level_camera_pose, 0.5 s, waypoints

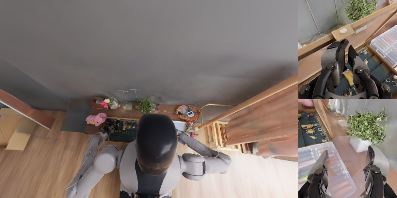R 121 1113 299, -81 10 57, 55 -20 81, 63. L -264 1075 301, 62 25 75, 77 0 -64, 0. Camera 1316, 1 89 45, 100 -1 0
R530778325419510557555480581063 L434769325562525575577500436000

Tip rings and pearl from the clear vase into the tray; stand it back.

R540781361467499594593481532023
